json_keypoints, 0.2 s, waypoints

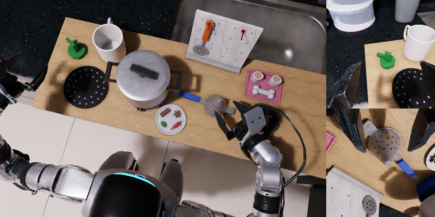R 304 -167 78, 65 68 -33, -73 69 -1, 58. L 245 348 195, 96 -12 -27, -12 -99 2, 78. Camera 66 -52 848, 24 7 -97, 29 -96 0
{"right": {"points": [226.4, -249.1, 118.3, 332.5, -193.8, 78.7, 276.2, -140.5, 78.2]}, "left": {"points": [130.6, 362.4, 226.9, 239.6, 299.6, 195.9, 251.1, 396.9, 193.9]}}

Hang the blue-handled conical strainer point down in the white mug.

{"right": {"points": [240.3, -233.7, 107.3, 345.0, -177.6, 64.7, 287.7, -124.4, 65.6]}, "left": {"points": [130.6, 362.5, 226.8, 239.6, 299.7, 195.7, 251.0, 397.0, 193.6]}}
